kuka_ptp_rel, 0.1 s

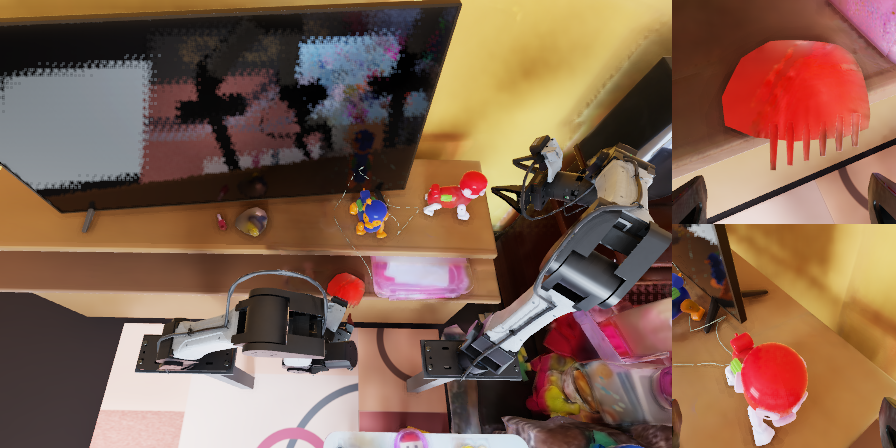R joints -36 103 81 -65 -62 -85, 360 -389 342, 54 69 -47, 78 -62 -2, 98. L joints -89 139 40 34 -50 -55, 132 -8 32, 77 -27 -58, -36 -93 -4, 82. Camera -128 -8 1015, 47 0 -88, 2 -100 1

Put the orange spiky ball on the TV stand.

R: GRIP(98.2)
L: PTP_REL {A1 -0.24, A2 0.56, A3 0.68, A4 -0.22, A5 -0.03, A6 -0.13}
L: GRIP(81.3)
